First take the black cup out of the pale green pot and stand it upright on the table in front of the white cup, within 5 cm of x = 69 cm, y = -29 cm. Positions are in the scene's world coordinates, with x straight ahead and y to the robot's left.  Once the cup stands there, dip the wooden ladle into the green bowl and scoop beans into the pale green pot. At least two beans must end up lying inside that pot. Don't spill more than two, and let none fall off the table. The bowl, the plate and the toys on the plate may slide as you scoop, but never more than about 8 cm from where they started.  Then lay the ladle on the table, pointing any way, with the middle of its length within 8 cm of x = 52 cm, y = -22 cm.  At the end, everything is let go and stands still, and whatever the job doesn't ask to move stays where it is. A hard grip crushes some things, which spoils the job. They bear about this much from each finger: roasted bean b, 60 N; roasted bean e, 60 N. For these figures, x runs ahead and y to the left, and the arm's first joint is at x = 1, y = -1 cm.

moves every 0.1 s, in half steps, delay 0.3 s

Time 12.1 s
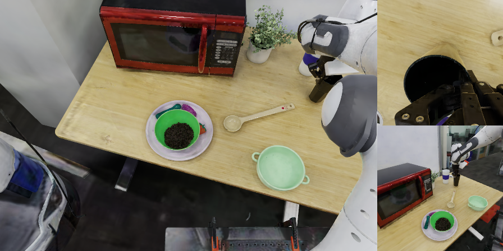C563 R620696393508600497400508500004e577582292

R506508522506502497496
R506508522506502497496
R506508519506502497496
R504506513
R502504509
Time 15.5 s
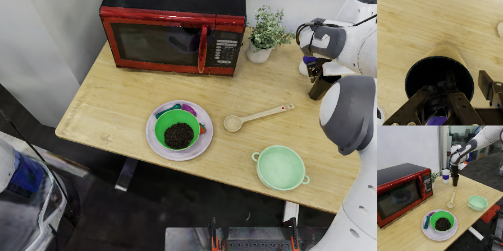C563 R621698396509600500400509501036e578584293

R496474498
R494446497
R486406497500494500500
R479378495501490501500
R465386488501476504505
R454410479504464507505
R448452472504456510500
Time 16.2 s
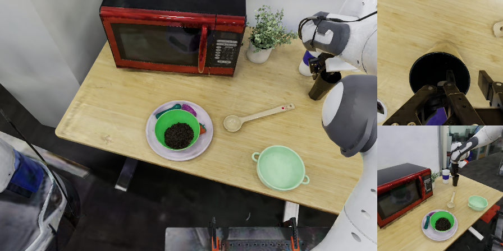C563 R621691396509600500400509500036e577581291

R446484468502452511500
R446504468504450513500
R446512473505448514500
R447514478509448516500
R447512480512450516500
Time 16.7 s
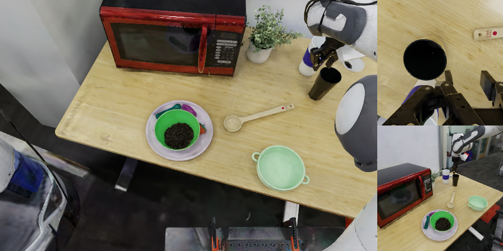C563 R613676392505600502403506476041e575572283

R447514480512450516505
R447514480511450515505
R447518483511450515500
R448520485512450516500
R450524486512450516500
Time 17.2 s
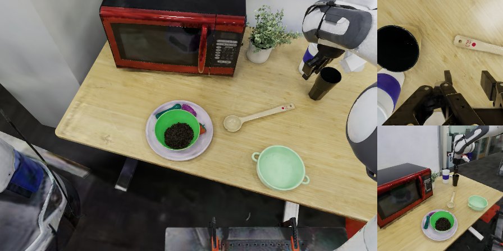C563 R603679387496600503417499444045e576568278

R451526485512452516500
R453528486512452516500
R451530488512452516500
R451532488513452515500
R452534489513452515500
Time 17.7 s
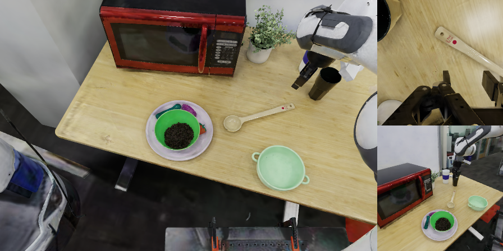C563 R593683382487599501441494419046e576566276

R452540489512452516500
R452542492511454515500
R454546494512454516500
R452550498512454516500
R453554499510454517505
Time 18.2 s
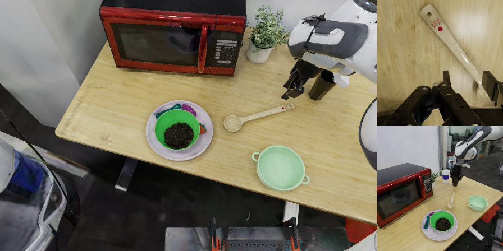C563 R584690376479598498472492404046e577566276

R453556502510454517505
R468542510511470515500
R473540511509472513500
R477534513511476512500
R477534513509476510500
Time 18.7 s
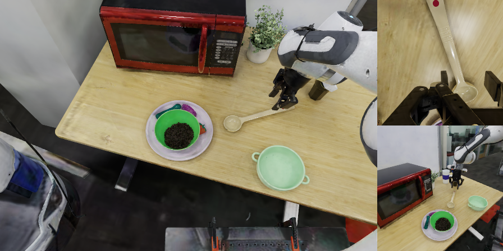C563 R574697371474596492505493400051e579568277

R481528515508482509500
R485528516508486509500
R489524515507488507500
R492524515507490507500
R492524515507490507500
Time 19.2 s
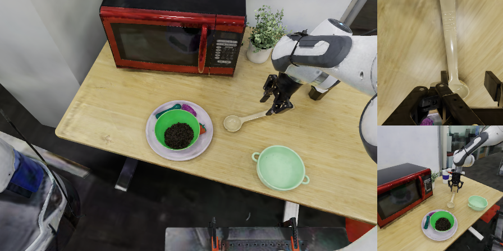C563 R569702369470595488523495403051e580570279

R492524515507490505500
R492524515507490505500
R496522517506492503500
R501518518506496503500
R505514520
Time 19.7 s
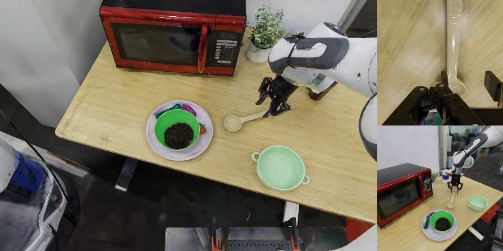C563 R566704368469594487532497405051e581571280

R506512522506502503500
R507512523504504502500
R507512523504504502500
R506510522504504502500
R503508519
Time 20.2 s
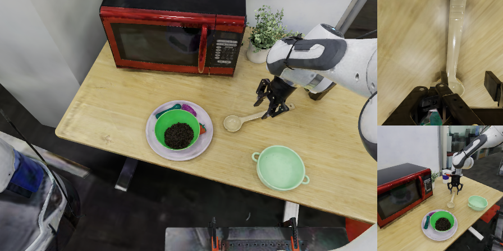C563 R565705367468594486536498407051e581572281

R501504516
R499500511
R498498507
R497498503
hold
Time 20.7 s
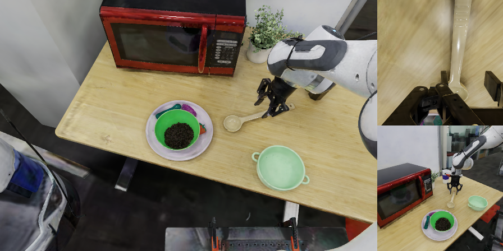C563 R566707369468594488535500406051e582573282

R496498498
R497498497
R497498497
R497498497
R497498497
R497498497
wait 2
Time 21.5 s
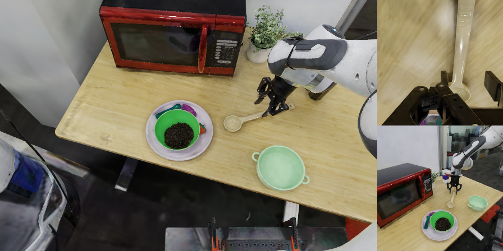C563 R566707370468594488534500406051e582573282

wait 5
R497516494
R492532491
R485548489500500500494
R483556491500500500494
R485556495
R489550499
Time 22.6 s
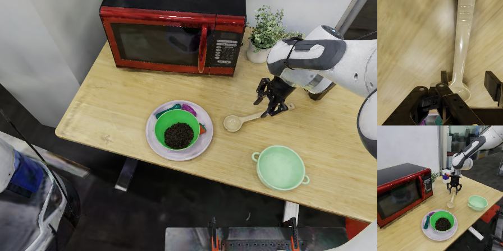C563 R565708369467594488534500406050e582574283

R493542501
R494534503
R497530503
R497528503
R496530501504500496500
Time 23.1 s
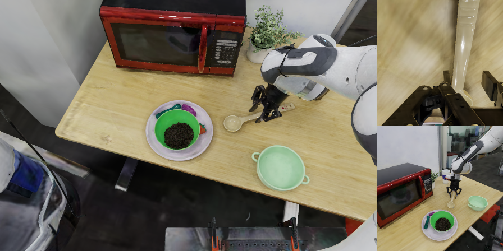C563 R563715368466593486534499406045e582577285

R496528501504500496500
R497524503
R500518503
R503514503
R504512504
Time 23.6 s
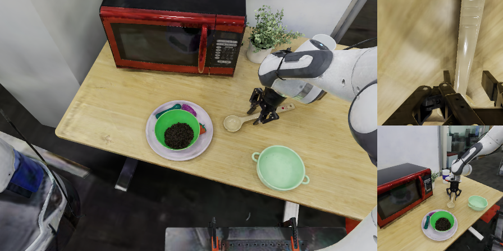C563 R561719367466593487534499406045e583579287

R503512503
R503510500
R503508500
R503506500
hold
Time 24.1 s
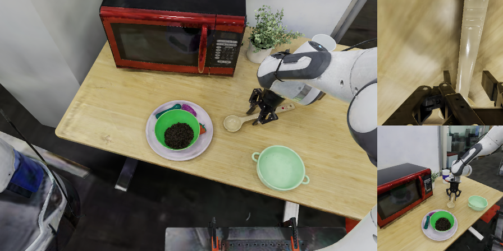C563 R561720368466593488534500406045e583579287

hold
hold
hold
R500498500500502500460
R500498500500502500460
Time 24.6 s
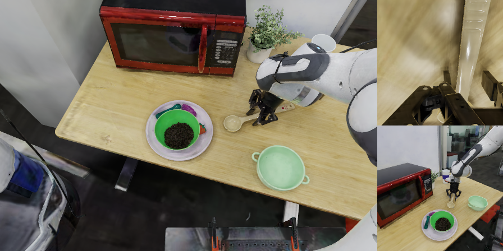C563 R561721368468594488535500406045e583579287

R500498500500500500460
R500498500500500500467
R500498500500500500476
R499498499500500500480
R499498499500500500480
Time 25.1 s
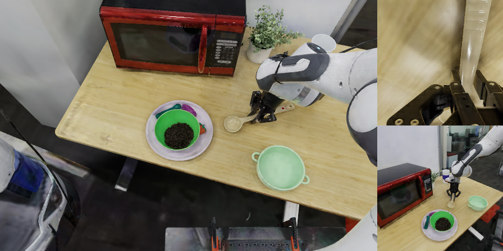C563 R562721368468594488535500406022e583579287

R500498500500500500480
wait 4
R500472492502510496490
R502448482502518490490
R497422464503530486490
R492404450504538480490
R483400437505546479490
R477402427504550478490
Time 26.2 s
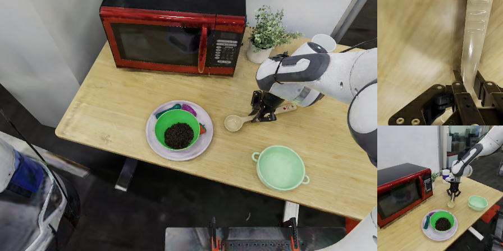C563 R562719368469595490529500404020e581577285

R471412421502552479490
R471420421501552477490
R470428422501552477490
R468432426501552477490
R468436429498552477490
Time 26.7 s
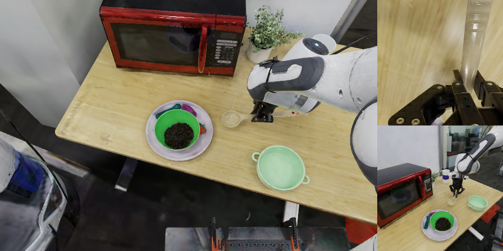C563 R559704360481598499502499400020e571563272

R468440432497552476490
R463442436495550477490
R461446436493550477490
R458448439491550478490
R453448440490550480490
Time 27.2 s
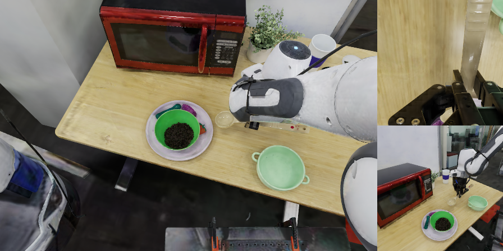C563 R551694349495600501470500405020e560554258

R449450444487550480490
R444452448485550481490
R443454455485550481490
R438454464484550482490
R435456473482550484490
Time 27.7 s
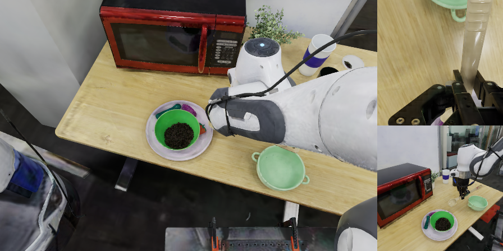C563 R541687339507600495441500419020e555551249

R433458477481550485490
R430460483481550488490
R423466486478550490490
R417472489475552493490
R411474492473552497490
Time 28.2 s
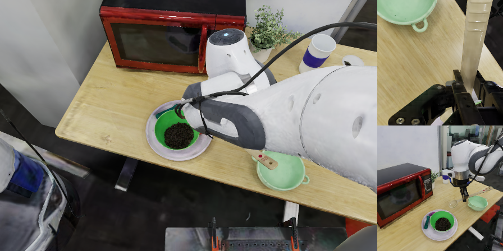C563 R530680331514598484419502442020e552551246

R407478496472554499490
R407478498472552501490
R406478501470552503490
R408478503470552503490
R408478506469552504490
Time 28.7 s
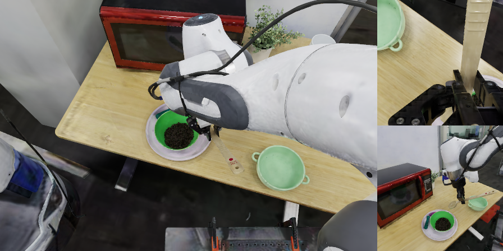C563 R518675328514594470405504470020e551552253

R408478508469552507490
R410478511470552508490
R414480513468552510490
R420480516470552511490
R423482519470552511490
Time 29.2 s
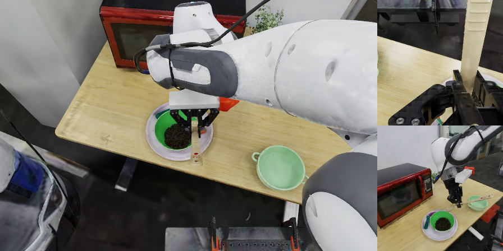C563 R504672328502589455400503502020e551556263

R427482521470552514490
R428482522470550514490
R434484522471550516490
R436486525471550518490
R442488528472552520490
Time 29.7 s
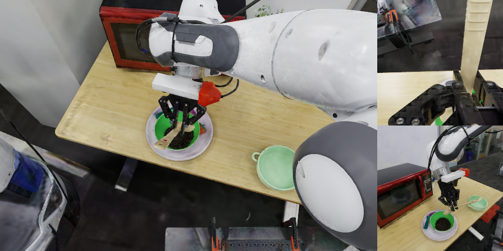C563 R492671330483583446406502534020e552561271

R446492533476552522490
R452498536479552522490
R456502535479552522490
R462512529480552523490
R469516525483550523490
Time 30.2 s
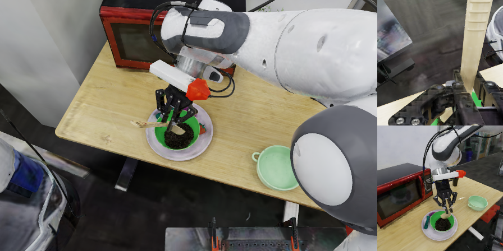C563 R483671334459573444421502561020e554564275

R478514517485538519490
R485512513489530515490
R488508511492524515490
R487506512494520514490
R488508511497518514490
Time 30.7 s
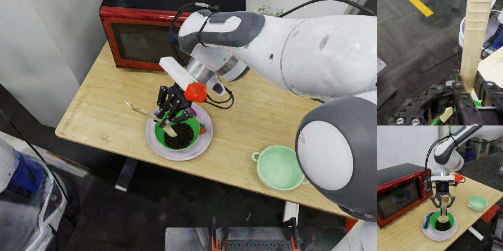C563 R478674338438563452440502580020e556565278

R490508512497518514490
R491508514498516515490
R492504510498512513490
R492498510499508511490
R491494508501506510490
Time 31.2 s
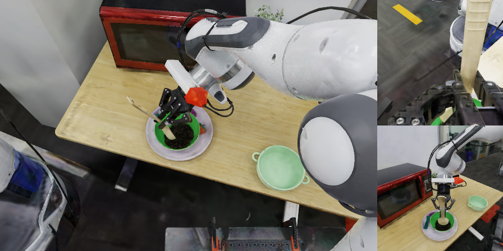C563 R477677339431559457449503586020e557566278

R491492508501504510490
R491490508501504510490
R491490508501504510490
R494492505502502509490
R497496503501502507490
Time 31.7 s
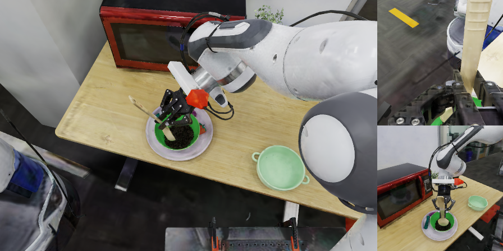C563 R478678340429557459452504588019e558566279

hold
hold
hold
hold
hold
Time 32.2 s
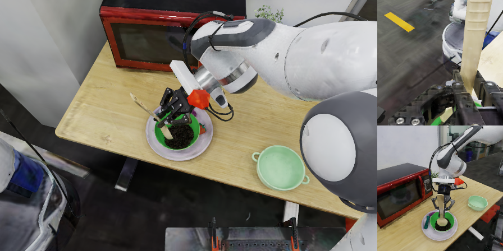C563 R477678341426554461454501589019e558566279

hold
R490522501
R481546503497498503490
R481568503
R483582505
R484572509501500499490
R485556513
R492536518508500490490
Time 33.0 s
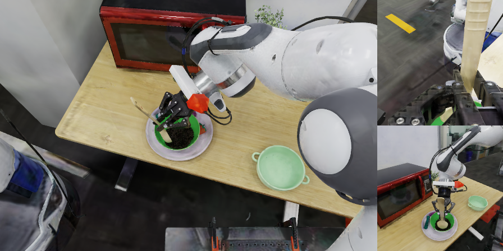C563 R476683339426553459453502588019e559568282

R498522518511500485490
R527516530512498481490
R559516541512498478490
R569516540510498478490
R586516547510500475490
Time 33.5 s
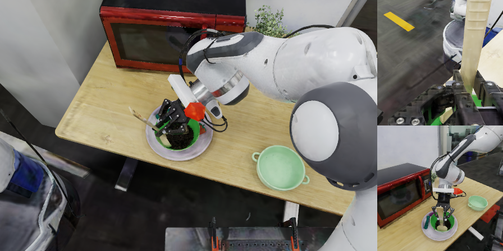C563 R474690339426554460453501588019e559572286

R593516548510500472490
R594518547511500471490
R597510547515500462490
R595504548518500457490
R577492540521500451490
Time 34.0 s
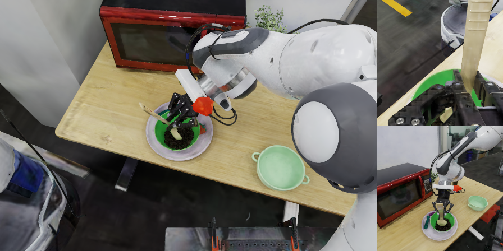C563 R484691346430562464453499588020e559571284

R557480532521500451490
R523470514524500449490
R503466497525500445490
R488466484522500453490
R484468477517500463490
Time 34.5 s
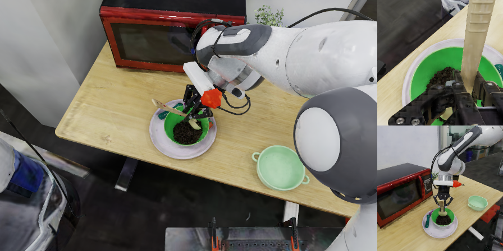C563 R497691354445578471453500588019e557567280

R491474478514502474490
R502480485511502479490
R509486489508502482490
R509488492506502483490
R506488495508502485490
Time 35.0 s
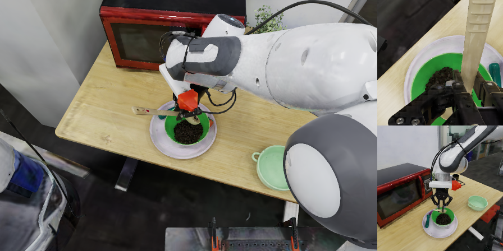C563 R491686352463590479452501588020e551561272

R503488494508502485490
R502486493508502485490
R504488496508502488490
R509490498506502489490
R514492501506502492490
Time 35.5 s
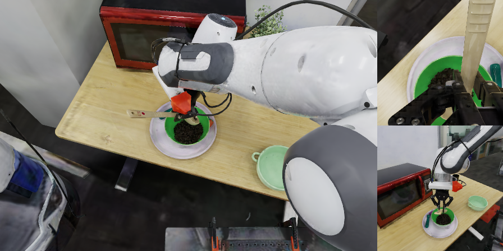C563 R489685350467592481453501588020e550560269

R515494502506502492490
R515496502506502492490
R513494502506500492490
R510494499505500493490
R506494500
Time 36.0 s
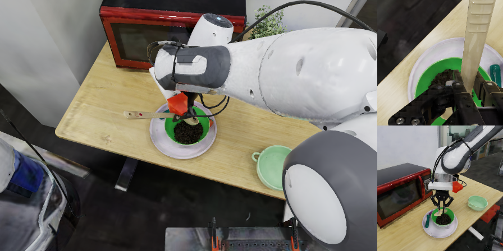C563 R489684349469593482453501588020e549559268

R503496500
hold
hold
R500504500
hold
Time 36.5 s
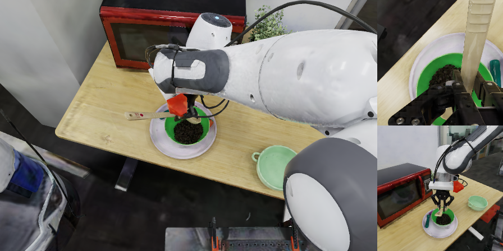C563 R490683349472595485453500588020e549558266

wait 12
R522494488500504500490
R545486475500508497490
R570480461500512497490
R589474449501516499490
R592468443501518499490
R595468438501518501490
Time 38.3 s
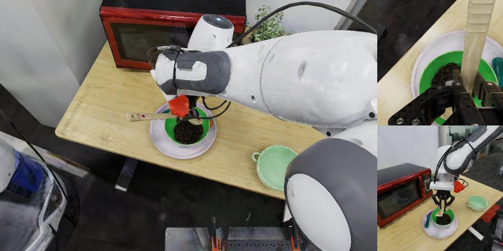C563 R493684348472595484454501589020e549558265

R594468437503516503490
R591472436503514506490
R591474436503514506490
R589478438501514507490
R588478439501512507490
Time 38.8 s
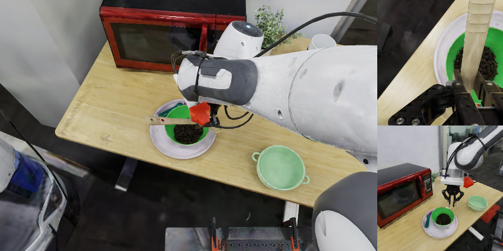C563 R508682341473595486463503593019e552553255

R585480439501512510490
R587480438499512511490
R582480439499512514490
R582482439498512515490
R582484439498512518490
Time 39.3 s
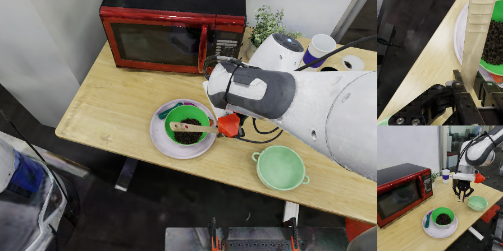C563 R525680333470595489471502596019e555550244

R578486440498512518490
R578490443498512521490
R576492444497510524490
R573494450497510527490
R571504457498510534490
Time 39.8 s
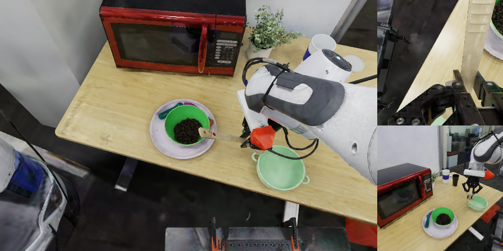C563 R542681325464593490479502598019e558549236

R570514464497508541490
R552518474497506538490
R544522489495504545490
R536520507495502551490
R537510520494500556490
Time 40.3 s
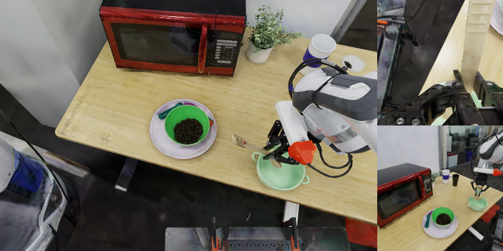C563 R558683316449586491485502599019e562549237

R547506528493500561490
R552502531494502562490
R554500532494502562490
R541500530496502547490
R538500530498500542490
